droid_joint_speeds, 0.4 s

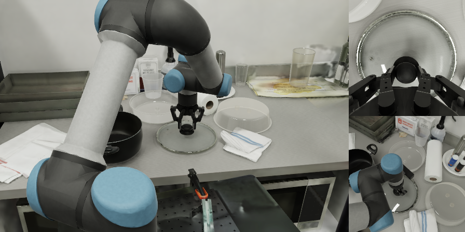R joints -205 -44 86 -132 -90 -19, 687 -176 54, 0 0 -100, -11 -99 0, 43. Camera -483 -68 734, 88 -4 -47, -5 -100 0

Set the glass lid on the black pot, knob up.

[-0.01, -0.12, 0.06, 0.05, 0.00, -0.01, 0.96]
